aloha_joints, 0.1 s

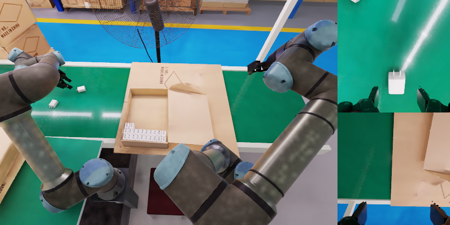R joints 45 -127 111 -96 -69 -42, 378 -359 417, 49 2 -87, -3 100 0, 88. L joints 122 -51 77 -110 -119 -257, 589 672 80, 18 -47 -87, 93 37 0, 58. Camera -193 14 945, 56 1 -83, 3 -100 1
[2.123, -0.888, 1.340, -1.918, -2.085, -4.494, 0.66, 0.789, -2.217, 1.933, -1.667, -1.211, -0.726, 1.00]

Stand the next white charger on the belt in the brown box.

[2.121, -0.869, 1.339, -1.940, -2.088, -4.499, 0.66, 0.789, -2.217, 1.933, -1.667, -1.211, -0.726, 1.00]
